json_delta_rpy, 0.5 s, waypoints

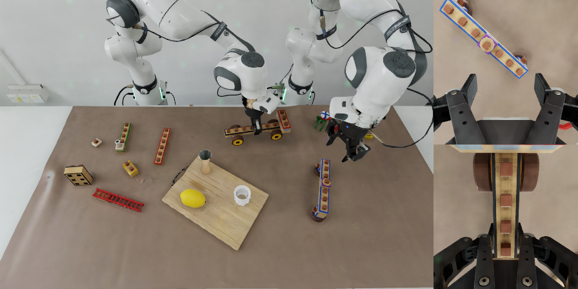R 384 122 99, -2 16 -99, 99 10 -1, 32. L 580 353 219, 0 0 -100, -90 -43 0, 70. Camera 1043 -50 897, -59 1 -81, 1 100 1

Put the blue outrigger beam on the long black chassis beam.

{"right": {"position": {"x": -12.0, "y": 5.3, "z": -26.9}, "rotation": {"roll": -5.6, "pitch": -0.6, "yaw": 48.3}, "grip": 0.00}, "left": {"position": {"x": 0.1, "y": 0.2, "z": 0.2}, "rotation": {"roll": 0.1, "pitch": 0.0, "yaw": 0.0}, "grip": 0.80}}
